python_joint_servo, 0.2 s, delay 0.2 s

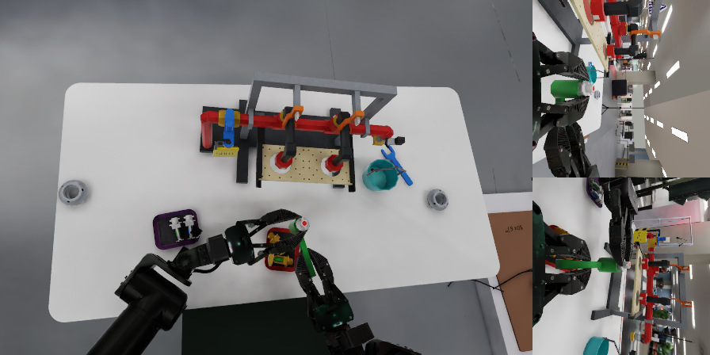R joints 9 -38 63 -119 -15 -4 -53, 311 -27 95, 94 22 -25, 23 -97 0, 14. L joints -15 45 -53 -89 38 -27 -37, 374 -5 145, 24 -97 1, -97 -24 0, 29. Camera 306 191 850, 24 -17 -95, -7 -98 16
right.servo_j([0.162, -0.660, 1.107, -2.069, -0.257, -0.069, -0.929])
right.gripper.move(0.014)
left.servo_j([-0.266, 0.777, -0.917, -1.561, 0.669, -0.473, -0.649])
left.gripper.move(0.029)

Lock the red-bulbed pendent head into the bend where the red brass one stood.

right.gripper.move(0.000)
left.servo_j([-0.266, 0.781, -0.917, -1.565, 0.666, -0.469, -0.647])
left.gripper.move(0.042)
